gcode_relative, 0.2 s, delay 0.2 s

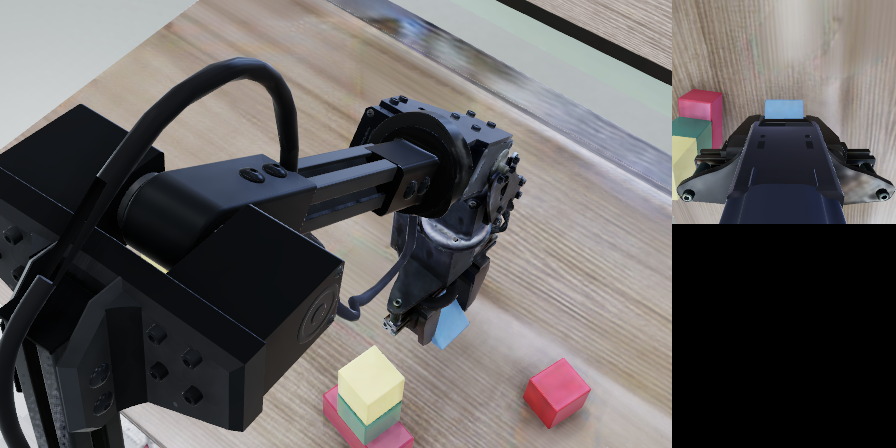R 286 15 56, -3 0 -100, 99 -11 -3, 29. Camera -4 -127 603, 45 36 -82, 62 -79 0

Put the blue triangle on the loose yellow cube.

G91 G1 X-20.2 Y0.3 Z15.1 A0.0 B-1.0 C-1.7 S18.5
